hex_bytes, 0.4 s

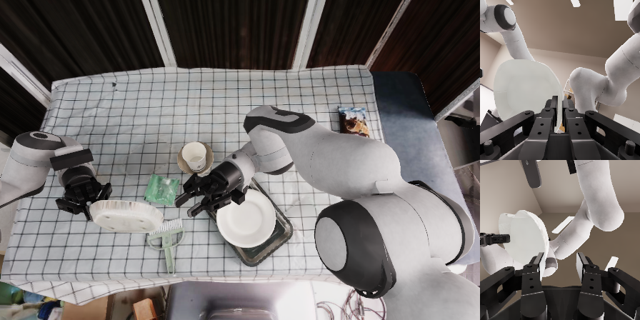R -131 655 170, -67 -33 -67, 75 -33 -58, 40. L -350 643 150, 60 -37 -71, -80 -37 -48, 6. Camera 865, -1 92 40, 100 1 0

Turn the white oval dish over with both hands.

8007EB8408017F47F387E7F17EE81077C7EA860FFB
